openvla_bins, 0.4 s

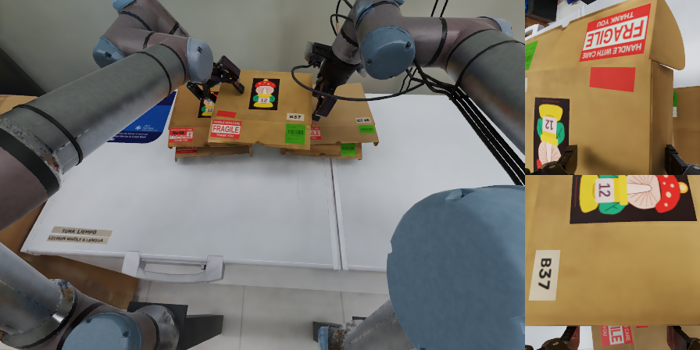R 148 -193 685, -24 46 86, 12 -86 49, 88. L -90 -222 692, 59 45 66, -80 22 56, 88. Camera 750, -2 -50 -87

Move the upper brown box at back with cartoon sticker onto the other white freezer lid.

61 156 113 127 126 126 255 60 157 113 128 127 126 255
